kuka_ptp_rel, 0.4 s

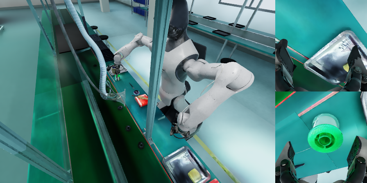R joints -103 -4 84 -87 12 22 50, 314 -564 66, 14 -3 -99, -48 -88 -4, 102. L joints -68 -35 111 -116 104 -25 25, 218 420 136, -13 -12 -98, -70 71 0, 99. Camera 693 667 985, -35 -64 -69, -88 48 0

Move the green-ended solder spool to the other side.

R: PTP_REL {A1 10.27, A2 15.42, A3 -17.36, A4 -5.01, A5 16.45, A6 -2.65, A7 -6.66}
R: GRIP(120.3)
L: GRIP(100.2)
